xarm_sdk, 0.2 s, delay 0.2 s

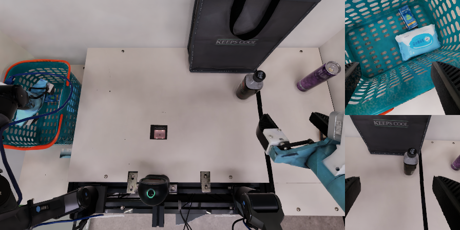R 207 -280 492, 78 2 -62, 4 -100 1, 94. L 328 467 239, 25 32 -91, 91 -41 10, 90. Camera 112 -27 863, 27 1 -96, 0 -100 -1
right.set_servo_cartesian([206.8, -280.1, 492.2, 178.7, -51.4, 3.5])
right.set_gripper_position(850)
left.set_servo_cartesian([328.0, 466.5, 238.7, 173.9, -23.3, 68.1])
left.set_gripper_position(815)

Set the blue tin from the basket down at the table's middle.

left.set_servo_cartesian([358.6, 510.2, 186.8, 176.0, -20.8, 80.4])
left.set_gripper_position(807)
